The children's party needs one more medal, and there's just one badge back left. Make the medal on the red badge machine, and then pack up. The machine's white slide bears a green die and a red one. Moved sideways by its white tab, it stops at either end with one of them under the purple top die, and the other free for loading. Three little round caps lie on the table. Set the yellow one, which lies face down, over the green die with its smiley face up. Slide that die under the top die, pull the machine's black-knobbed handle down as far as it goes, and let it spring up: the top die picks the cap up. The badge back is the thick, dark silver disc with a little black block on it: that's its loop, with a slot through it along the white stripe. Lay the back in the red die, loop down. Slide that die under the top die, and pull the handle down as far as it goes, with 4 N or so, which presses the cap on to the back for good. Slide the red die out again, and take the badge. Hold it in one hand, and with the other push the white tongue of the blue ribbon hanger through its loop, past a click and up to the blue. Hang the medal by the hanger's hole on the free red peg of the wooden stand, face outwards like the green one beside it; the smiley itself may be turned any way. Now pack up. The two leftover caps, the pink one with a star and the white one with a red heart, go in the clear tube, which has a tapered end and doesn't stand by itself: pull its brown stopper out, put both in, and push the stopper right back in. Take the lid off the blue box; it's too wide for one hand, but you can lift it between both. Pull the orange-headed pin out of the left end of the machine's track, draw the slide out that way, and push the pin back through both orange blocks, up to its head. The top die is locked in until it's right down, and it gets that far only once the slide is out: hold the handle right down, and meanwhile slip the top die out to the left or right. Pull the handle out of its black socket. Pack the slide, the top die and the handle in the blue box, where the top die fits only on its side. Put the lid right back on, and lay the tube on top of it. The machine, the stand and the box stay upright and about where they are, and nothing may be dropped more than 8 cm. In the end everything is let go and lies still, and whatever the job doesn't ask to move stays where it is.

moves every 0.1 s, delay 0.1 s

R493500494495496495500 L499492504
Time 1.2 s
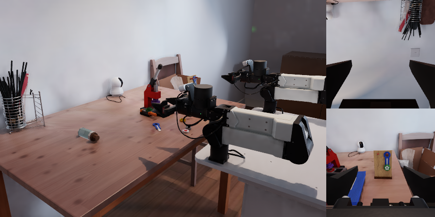C519 R584580622419506558441496419088 L496580501419502559441496419088

R487500487490493490500 L497484508499501499500
R483498483488491489492 L495470511499501499500
R482499484488492488492 L494463514499502499500
R486499487491495491495 L495470512
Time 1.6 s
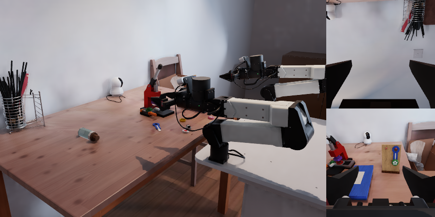C519 R578580617415525547450493414081 L495571505421506561439496421088

R483498485491495491500 L495472512499501499500
R479497483490495489500 L494469514498501499500
R481496485492496491500 L495473512498501499500
R480497484492496491500 L495475512498501498500
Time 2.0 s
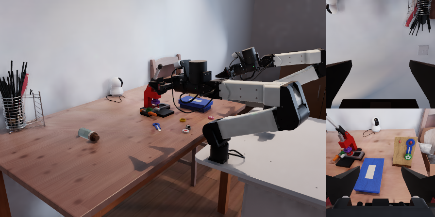C519 R571578611416540537456490411080 L493560510422507562438496422088

R476497481491495489500 L494472514497502497500
R478497482493495490500 L495475512497502498500
R478498481494496490500 L498489506
R475499479493496488500 L500500502
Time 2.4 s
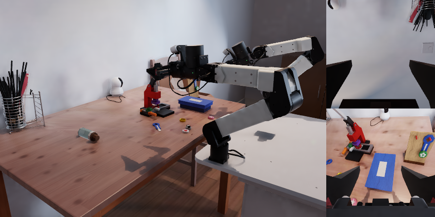C519 R563578604420553528460489409080 L492551514423510563436495423088

R475498480493496489500
R476502479494496489500
R474503476494496488500
R474503476494496488500
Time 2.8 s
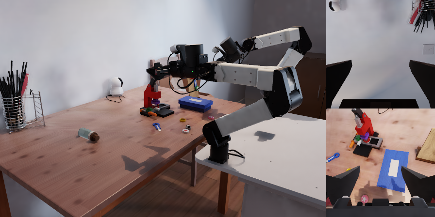C519 R552577597428567519464488407080 L492551514424512563436495423088

R475506476495496487500
R475508474495495487500
R476510474495495487500
R477512474496495486500
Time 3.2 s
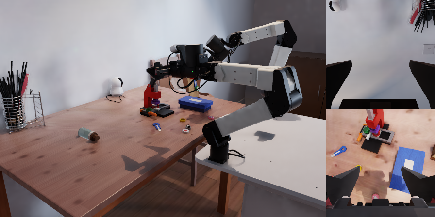C519 R542579588439578511468488406080 L492551514424512563436495424088

R478515474497496485500
R480516475497496486500
R483520476497496486500
R484523475498495485500
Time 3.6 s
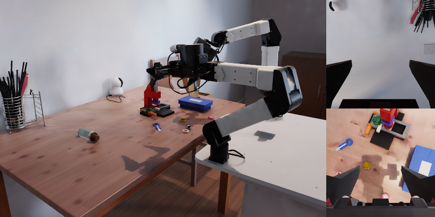C519 R532584579452588505473490404080 L492551514424512563436495424088

R487524477499496485500
R491527480500496485500
R493531481500496484500
R495531483500496485500
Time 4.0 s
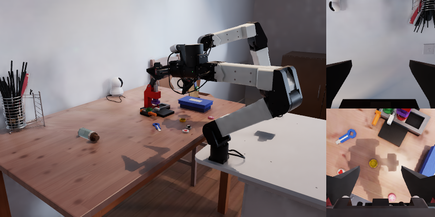C519 R526592571468595502477494403080 L492551514424512563436495424088

R500534487501496486500
R502534490501496487500
R503532491501496488500
R503525493501496490500
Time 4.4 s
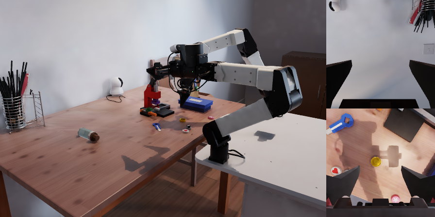C519 R524604567483599501481498402080 L492551514424512563436495423088

R503520495501498494500
R504517497501499496500
R503516498
R502515498
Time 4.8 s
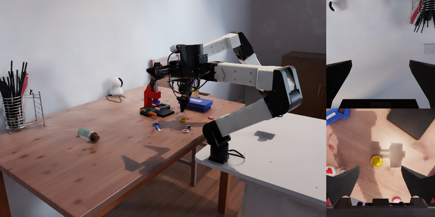C519 R525610565490599502483500401080 L492551514424512563436495423088

R501513498
R501512498
R501513498500499498500
R502513498
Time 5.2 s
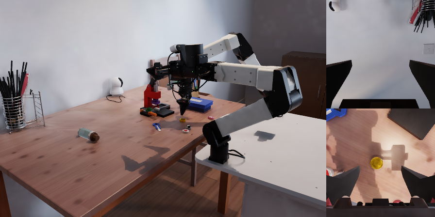C519 R525613565490599502483500401080 L492551514424512563436495423088

R502511498
R502507498
R502506498
R502505499
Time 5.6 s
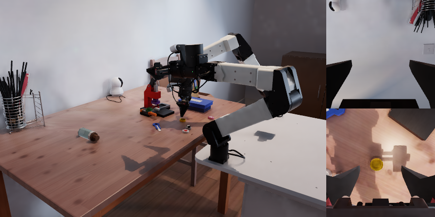C519 R524615565490599502483500401080 L492551514424512563436495423088

R502505499
R502505498
R502503499
R502501499
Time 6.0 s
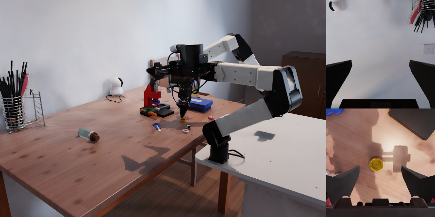C519 R525616565491600502484500401080 L492551514424512563436495423088

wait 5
R499503498
R499505496
R498506495
R496505495
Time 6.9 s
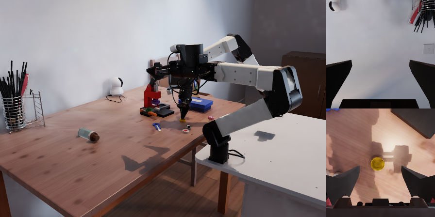C519 R525618564492600502484501401080 L492551514424512563436495423088

R496506495
R496506495
R496505495
R497505497
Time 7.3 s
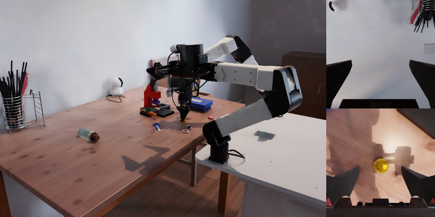C519 R525620562492600502484501401080 L492551514424512563436495423088

R497506499
R497506500
R498507500
R498508500
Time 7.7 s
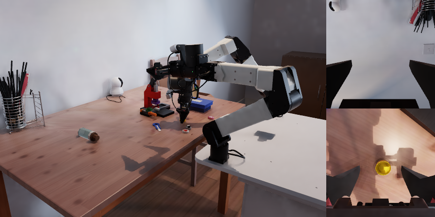C519 R524622562492600502484501401080 L492551514424512563436495423088

R498507500
R498507500
R500500500500500500500
hold
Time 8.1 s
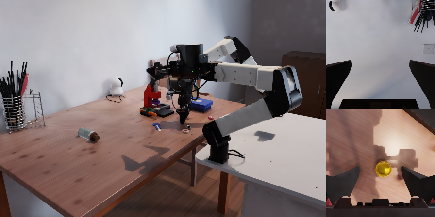C519 R524623562492600502484500401080 L492551514424512563436495423088

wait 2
R500500502
R499500503501501501500
R499500503501501501460
R499500503500501500460
R499500503500501500460
R499500503501501500460
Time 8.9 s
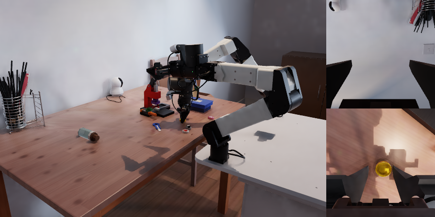C519 R524623562492600502484500401040 L492551514424512563436495423088

R499500502501501500466
R499500502501501500471
R499500501500501500471
R500500501500500500471
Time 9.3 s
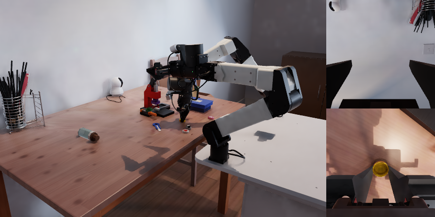C519 R524623562492600502484501401030 L492551514424512563436495423088

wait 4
R500491500
R500481500
R501469500499499502490
R501461499498497504490
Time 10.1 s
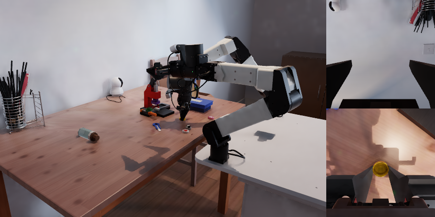C519 R524619563492600502484501401030 L492551514424512563436495423088

R500471499498497503490
R501477498495493506490 L503502504502502493500
R504479497493489509490 L506504508503505486500
R500473495491486514490 L508506511504506481460
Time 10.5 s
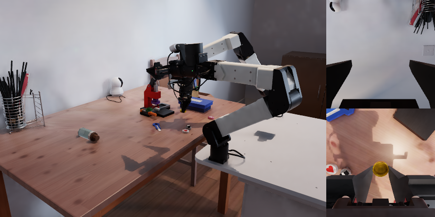C519 R525610563487599499488498401030 L492551515425514564435498424088

R497473494491485516490 L509508511504507479460
R497477494492484516490 L508508509503505478472
R497477494493484517490 L508508509503505478491
R497478494494484518490 L508508508503504478500
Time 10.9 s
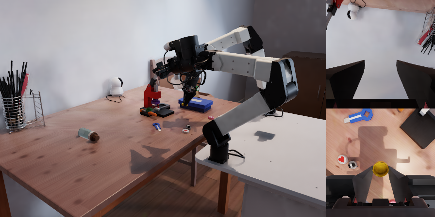C519 R526603563472595486506488401030 L495552519435529570432518429047

R497478494495484518490 L509508508503504477500
R497479494496484518490 L508506508503503477500
R497479494496484519490 L508506507502502478500
R497479494497485520490 L508507507501501478500
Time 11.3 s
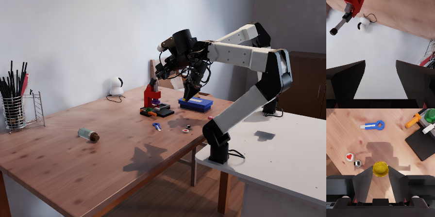C519 R527597563456586474529486405030 L497554522450545574438540433047

R497479494498485520490 L508506507501501478500
R497480493498485520490 L507506506501500478500
R498480494499485520490 L507506506501499478500
R498480494500485521490 L508506506500499477500
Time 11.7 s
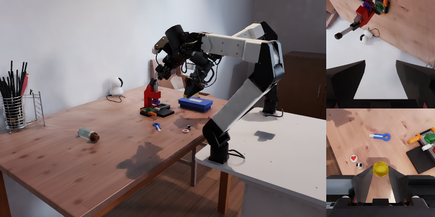C519 R528593562444575466546493411030 L499556525463556574451556433047

R498480494500485522490 L508505506500499477500
R498481494501486522490 L508505506500498478500
R498480494502486522490 L508505506499498478500
R499480494502487522490 L508505506498497478500
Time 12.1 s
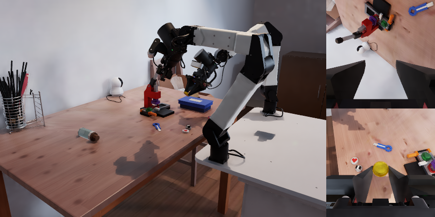C519 R528590562435564459558506418030 L501557527477564573467565432047

R499481494503487522490 L508505505498497478500
R500481494504487522490 L509505505498496478500
R500481494504487522490 L509504506498496478500
R500481494504488522490 L509504507497495479500
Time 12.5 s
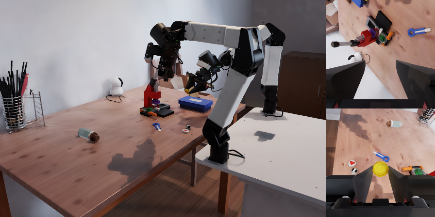C519 R528587561428551452565523427029 L503559529492571570488569429047

R501481495505489522490 L509504507496495479500
R502481495506489523490 L510504507496495478500
R502481495506489523490 L511505507495495478500
R502482495506489523490 L512505507495494478500
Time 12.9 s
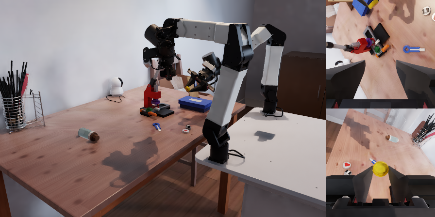C519 R529583561423535446564546439029 L506561533508575566513565425047

R502483495507490523490 L512504507495494479500
R503484495507491522490 L512504508494494479500
R504484495507491522490 L512504509494494479500
R504485495508491522490 L512505509493494479500
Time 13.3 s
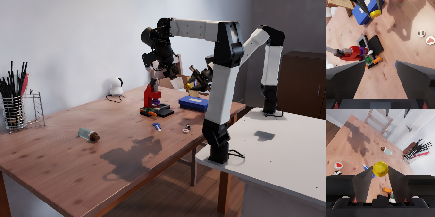C519 R529580561422521441556566449029 L509562536522576562534553422047

R504485495508491522490 L513504509493493479500
R504485496509492522490 L514504509492493479500
R505485496509493522490 L514504510492493479500
R505485495509493522490 L515505511491493479500
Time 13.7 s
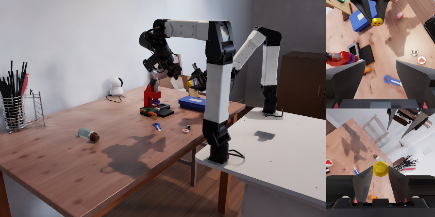C519 R529577560423510437543581460030 L512563540533574558549539422047

R505486496509493521490 L515504511491493479500
R505486496509494521490 L516504511490492480500
R506487496510494521490 L516504512490492480500
R506487496510494522490 L517504513490493480500
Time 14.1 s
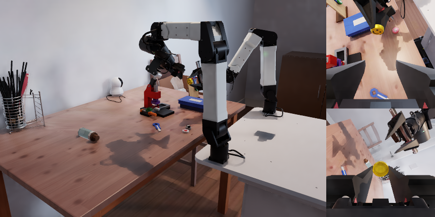C519 R530574560426499433524593472029 L517565545545571554562519424047

R506487497510495521490 L517505513490493481500
R505490497506496514490 L513503508493495487500
R504491497505497510490 L511502507496497493500
R504493497504497508490 L510502507498498496500
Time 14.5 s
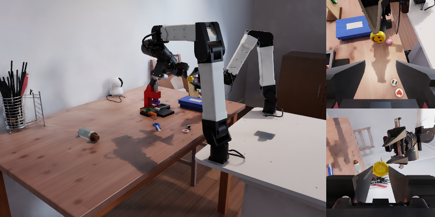C519 R531571560430491430505598482029 L522566549554567551569500427047

R504494497503498508490 L511502508498499497500
R503495497503498506490 L509502506498499497500
R503495497503498505490 L508502504498499497500
R503496497502497505490 L507502504498499497500
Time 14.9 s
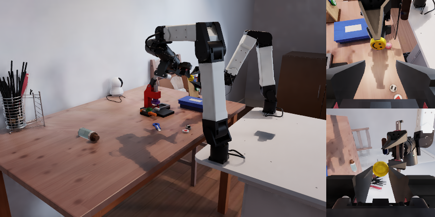C519 R531570559431489429499599486029 L525567552554567550569499427047

R504496498502497505490 L507502504
R504495498502498505490 L507502504
R503495498502498504490 L505502502
R503496498501498503490 L503502500
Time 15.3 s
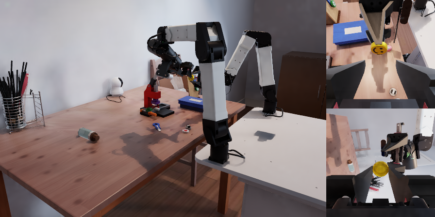C519 R531569559432487428495599488029 L527567554555567551569498428047

R503497497 L502502498
R502498497 L502502498
R502498498 L502502498
R502499498
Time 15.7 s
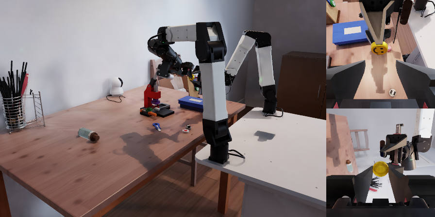C519 R532569559433487427493599488029 L527567554555567550569497428047

R501499498
hold
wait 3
L504500504
L507501508
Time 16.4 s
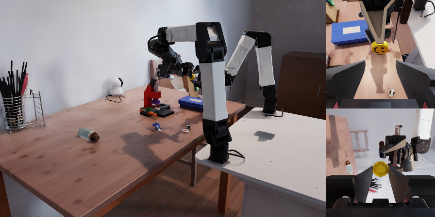C519 R532568559434486426492599488029 L528567554556566550569496428047

L507502509
L504502508
L503502506
L503503506
